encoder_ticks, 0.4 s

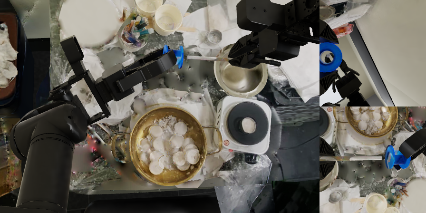R joints -43 -38 66 -109 8 59 66, 398 -99 198, -4 29 -96, 100 -4 -5, 7. L joints -10 10 -11 -52 46 23 -75, 403 44 188, 41 -88 25, -48 2 88, 47. Camera 160 190 877, 19 -17 -97, -3 -99 17
1558,1613,2797,813,2137,2725,2798,7,1939,2160,1928,1459,2569,2304,1194,47

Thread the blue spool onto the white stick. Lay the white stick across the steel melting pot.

1552,1629,2803,816,2140,2738,2799,0,1941,2140,1882,1455,2598,2272,1236,2
